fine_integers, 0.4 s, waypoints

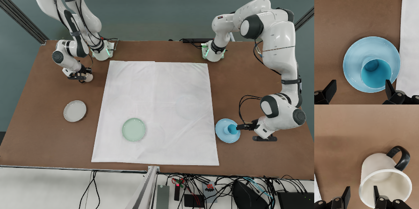R 248 -581 94, -28 -4 -96, 3 -100 4, 45. L 700 610 140, 0 -13 -99, 2 -99 13, 88. Camera 861 54 1068, -33 -3 -94, -3 100 -2
24789,-58059,9363,30698,309,-4468,4475,69975,60987,13984,30111,257,8,8789

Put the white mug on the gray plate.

24121,-58306,7246,30745,180,-4548,4397,69975,60989,13985,30103,259,75,8873
